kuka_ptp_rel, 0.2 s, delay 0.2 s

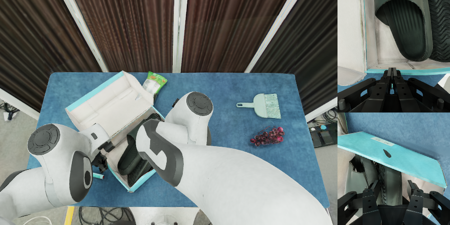R joints 28 17 1 -133 33 154 -20, 462 31 91, -1 28 -96, -43 -87 -25, 48. L joints 25 -14 -29 -166 -23 154 17, 353 244 120, 4 -6 -100, -70 -71 1, 1. Camera 256 -8 868, 36 4 -93, 9 -100 -1

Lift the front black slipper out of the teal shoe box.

R: PTP_REL {A1 0.04, A2 0.01, A3 -0.05, A4 0.05, A5 -0.11, A6 -0.04, A7 0.10}
R: GRIP(47.6)
L: GRIP(0.0)
